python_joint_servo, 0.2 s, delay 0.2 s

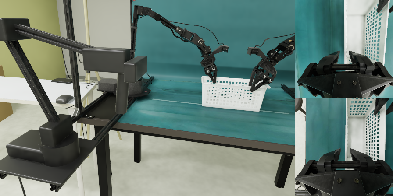R joints 16 -14 43 -13 33 23, -67 -126 124, -2 49 -87, 100 2 -1, 31. L joints 12 5 23 -8 35 16, 70 28 114, 1 -46 -89, -100 -2 0, 32. Camera -1054 121 398, 91 22 -35, 24 -97 1
right.servo_j([0.274, -0.236, 0.743, -0.219, 0.570, 0.394])
right.gripper.move(0.031)
left.servo_j([0.205, 0.095, 0.400, -0.145, 0.606, 0.278])
left.gripper.move(0.032)

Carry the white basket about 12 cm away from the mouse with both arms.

right.servo_j([0.264, -0.234, 0.758, -0.217, 0.569, 0.391])
left.servo_j([0.194, 0.109, 0.404, -0.138, 0.613, 0.278])
left.gripper.move(0.031)
